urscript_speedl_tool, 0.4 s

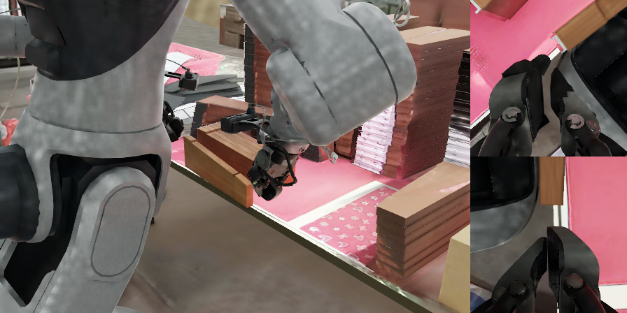R 44 430 848, -30 87 39, 80 1 59, 0. L -145 407 1086, 48 87 -1, -1 -1 -100, 0. Camera 478, 0 39 92, 100 0 0

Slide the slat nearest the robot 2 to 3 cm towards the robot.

speedl(in_tool([0.043, 0.001, -0.088, 0.00, 0.32, -0.01]), a=5) # right
rq_move(153) # right
speedl(in_tool([0.050, -0.009, -0.090, 0.02, 0.32, 0.00]), a=5) # left
rq_move(152) # left
